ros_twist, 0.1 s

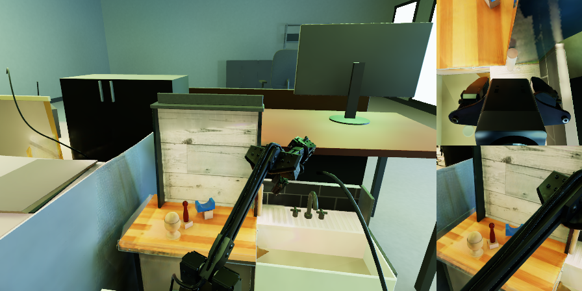R 449 -105 213, 2 52 -85, 100 -1 2, 56. Camera -296 -75 605, 92 19 -34, 20 -98 0

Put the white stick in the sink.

twist: {linear: {x: 0.007, y: 0.011, z: -0.004}, angular: {x: 0.00, y: 0.00, z: 0.00}}
gripper: {position: 0.056}
